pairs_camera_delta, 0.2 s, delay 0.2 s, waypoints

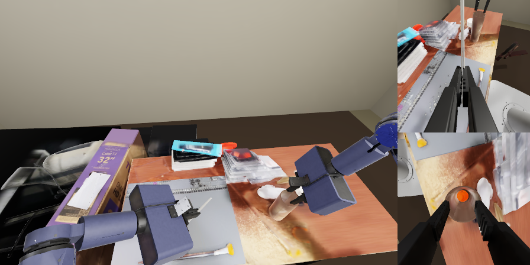R 283 188 516, -27 65 71, 11 -71 70, 32. L -11 204 435, 68 21 70, 45 64 -62, 1. Base. Camera 654, 1 -70 -72

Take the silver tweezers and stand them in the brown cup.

R: position x=-75 y=-18 z=-20 rotation rx=-2.2 ry=-13.0 rz=-1.4 grip=-1 | L: position x=+0 y=+0 z=+0 rotation rx=+0.0 ry=-0.1 rz=+0.0 grip=-1 | base forward=+0 left=+0 turn_left=-0.3
